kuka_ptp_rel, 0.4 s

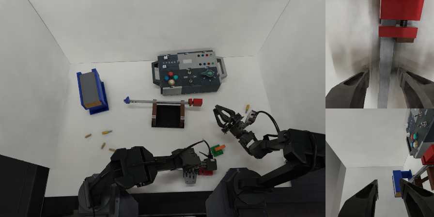R joints -13 7 75 -48 -85 96, 303 -200 225, 81 58 0, -1 2 -100, 31. L joints -76 29 22 0 38 17, 97 -80 17, 0 -1 -100, -100 6 0, 40. Camera -20 32 1017, 39 -1 -92, -4 -100 -1

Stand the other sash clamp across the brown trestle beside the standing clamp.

R: GRIP(31.9)
L: PTP_REL {A1 -0.11, A2 0.13, A3 -0.05, A4 0.00, A5 -0.15, A6 -0.06}
L: GRIP(40.3)
